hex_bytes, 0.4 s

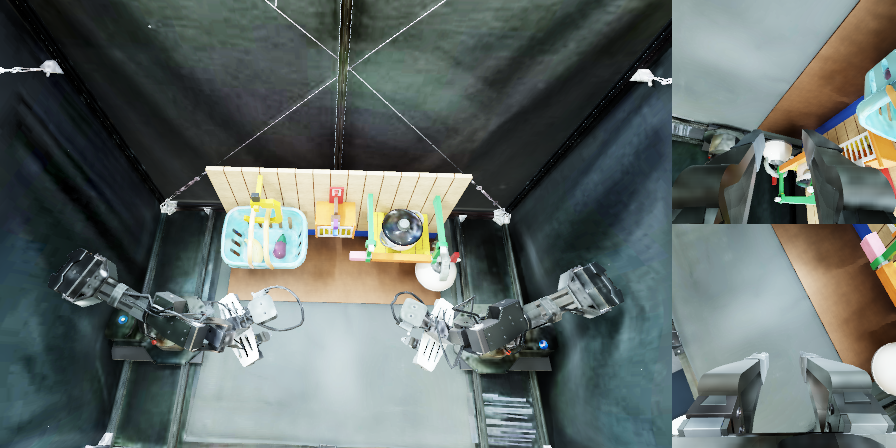R 193 926 168, -45 87 22, 45 0 89, 29. L -144 914 179, 47 85 25, -46 -1 89, 30. Camera 1228, 2 90 44, 100 -2 0

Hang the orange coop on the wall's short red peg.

80080080080080080086D8627AC7D985681C84485B
